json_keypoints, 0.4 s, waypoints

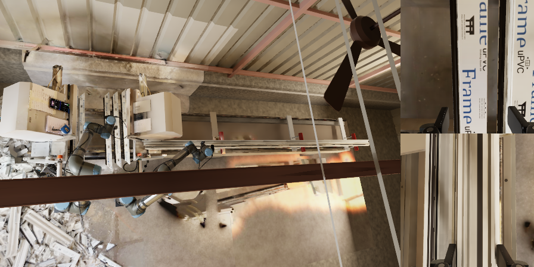R 448 -1009 314, 35 -18 -92, -93 1 -35, 47. L 645 -113 191, 0 0 -100, 4 -100 0, 67. Camera -2 -2 2652, 22 -39 -90, -9 -92 38
{"right": {"points": [405.7, -987.4, 424.1, 478.9, -1008.9, 325.6, 416.1, -1008.6, 301.8]}, "left": {"points": [645.0, -113.4, 311.3, 646.8, -156.6, 191.2, 643.6, -69.5, 191.5]}}

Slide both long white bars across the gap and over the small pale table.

{"right": {"points": [406.9, -981.6, 424.4, 461.8, -1002.4, 318.7, 435.4, -1002.3, 308.8]}, "left": {"points": [645.3, -113.1, 311.3, 647.0, -156.4, 191.2, 643.7, -69.6, 191.3]}}
